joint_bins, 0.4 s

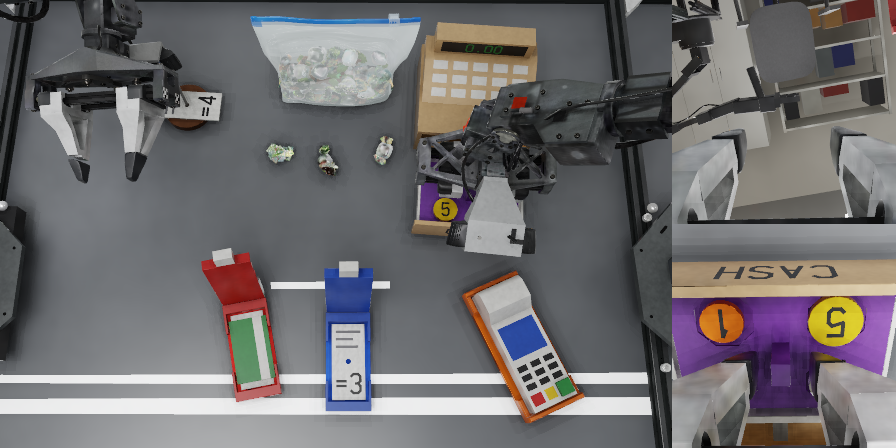R joints -23 9 36 -1 47 -107, 114 -175 41, 0 1 -100, 8 100 1, 28. L joints 52 20 24 -42 111 -20, 92 229 174, -96 -4 -27, -1 -99 16, 48. Camera -158 -16 826, 28 1 -96, 0 -100 -1

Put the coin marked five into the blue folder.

128 123 123 128 138 128 116 99 118 103 134 135 145 192
